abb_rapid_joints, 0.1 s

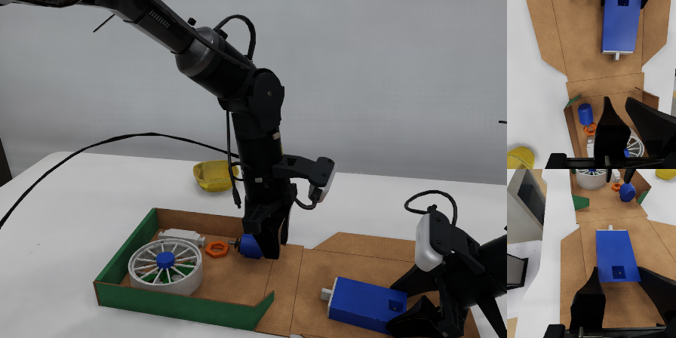R joints -10 129 -39 -91 -45 4, 271 -180 24, 10 69 -71, 99 -15 0, 64. L joints -42 127 -85 -9 47 61, 306 -7 76, -5 -17 -98, -99 12 2, 31. Camera -167 -73 435, 88 18 -45, 20 -98 0
T_ROB_R: MoveAbsJ [-9.6,128.8,-39.1,-90.9,-45.4,3.9], vmax, fine, tool0;
T_ROB_R: g_MoveTo 63.8;
T_ROB_L: MoveAbsJ [-42.0,127.4,-85.3,-8.6,46.8,61.1], vmax, fine, tool0;
T_ROB_L: g_MoveTo 31.4;

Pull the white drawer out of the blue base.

T_ROB_R: MoveAbsJ [-9.6,128.8,-39.2,-91.2,-46.1,4.1], vmax, fine, tool0;
T_ROB_R: g_MoveTo 23.4;
T_ROB_L: MoveAbsJ [-46.4,130.1,-88.2,-18.6,41.5,66.1], vmax, fine, tool0;
T_ROB_L: g_MoveTo 31.5;
